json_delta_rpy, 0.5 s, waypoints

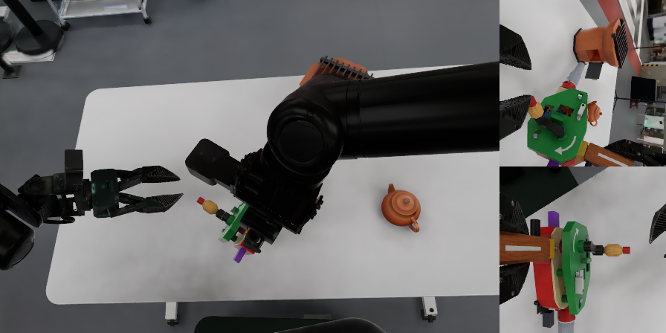R 333 36 203, 8 13 -99, 86 -51 0, 32. L 436 220 148, 24 -88 -40, -96 -27 4, 34. Camera 155 -3 854, 42 9 -90, 3 -100 -9

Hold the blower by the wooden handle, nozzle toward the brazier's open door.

{"right": {"position": {"x": 9.2, "y": -14.7, "z": 5.6}, "rotation": {"roll": -0.7, "pitch": 0.2, "yaw": 0.2}, "grip": 0.00}, "left": {"position": {"x": 0.0, "y": -0.1, "z": -0.1}, "rotation": {"roll": 0.0, "pitch": -0.1, "yaw": 0.1}}}
